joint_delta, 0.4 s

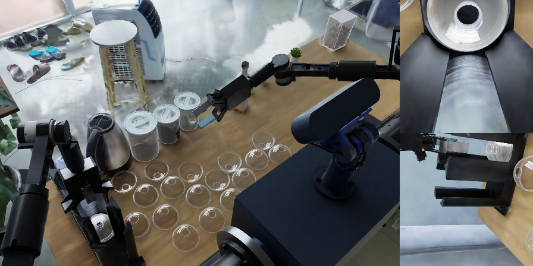R joints -17 35 -82 160 52 -16, 501 -87 304, 12 94 -32, 15 -34 -93, 83. L joints -2 55 -67 91 -92 -27, 506 317 171, 1 3 -100, 7 100 3, 82. Camera -120 393 1114, 53 -42 -74, -62 -79 0

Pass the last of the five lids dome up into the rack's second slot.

R500500500500500500501 L471505508484473499502
